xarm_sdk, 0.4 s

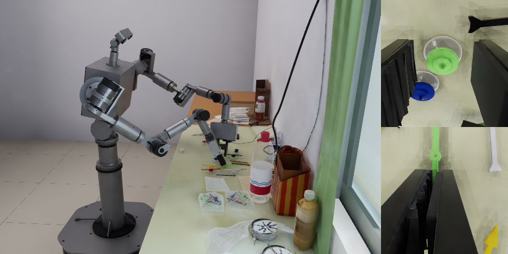R 512 -55 26, 44 8 -90, 17 -99 0, 3. L 504 48 30, -6 -25 -97, 97 -23 -1, 35. Camera 525 -1777 843, -10 93 -34, 99 10 0
right.set_servo_cartesian([512.3, -55.3, 26.0, -179.8, -26.4, 9.5])
right.set_gripper_position(36)
left.set_servo_cartesian([504.2, 48.1, 29.8, -179.7, 15.1, 76.8])
left.set_gripper_position(413)

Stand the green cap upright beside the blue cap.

right.set_servo_cartesian([512.2, -54.9, 24.5, -180.4, -26.3, 9.8])
right.set_gripper_position(230)
left.set_servo_cartesian([504.2, 48.1, 29.8, -179.7, 15.0, 76.8])
left.set_gripper_position(414)
